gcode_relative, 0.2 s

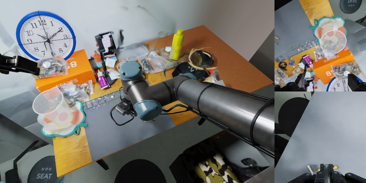R 425 33 73, 2 -2 -100, 60 80 0, 11. L 379 356 413, 47 -1 -88, 3 100 0, 88. Camera 73 5 752, 58 3 -82, 3 -100 -1

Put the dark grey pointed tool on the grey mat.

T1 G91 G1 X0.0 Y0.0 Z0.1 A0.0 B0.0 C0.0 S0.5
